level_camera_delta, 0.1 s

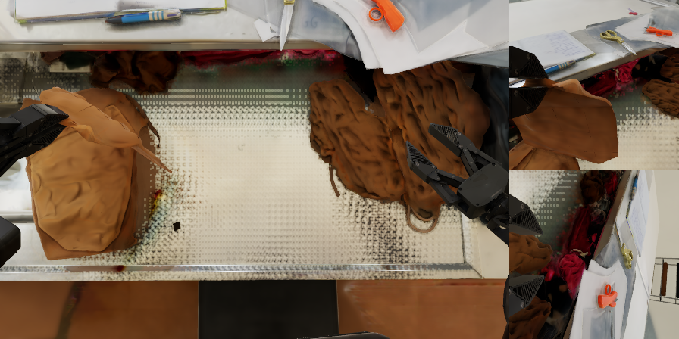R 301 713 188, -52 40 76, 81 -3 58, 49. L -287 561 178, 42 66 63, -36 75 -55, 9. Camera 962, 0 98 18, 100 0 0

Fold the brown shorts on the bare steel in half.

R458527464493482496473 L540496488502513499491
